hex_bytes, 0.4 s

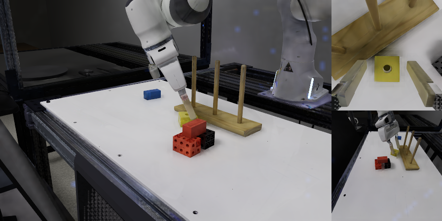R 69 306 859, 42 91 4, 11 0 -99, 76. Camera 352, 0 34 94, 100 0 0

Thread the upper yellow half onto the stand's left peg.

801800805800800800031
